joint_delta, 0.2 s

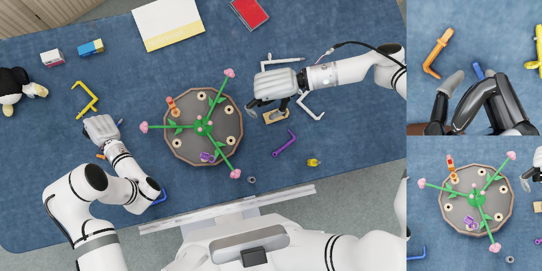R joints 58 -71 -5 -51 -140 78 71, 317 -150 203, -75 28 -60, 32 95 5, 33, tips -22 99 118, -38 128 139, -30 83 79, -44 83 63, -60 81 54. L joints -73 -100 13 -91 -17 86 54, 393 322 48, 0 1 -100, 97 25 0, 33, tips 18 96 123, 42 125 141, 32 81 77, 43 81 61, 56 86 48. Camera 225 42 1008, 10 -2 -99, -24 -97 0

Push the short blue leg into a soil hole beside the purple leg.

R500500500500500500500507t500501499i500500500 L503491498517490496508506t500500499i500500500
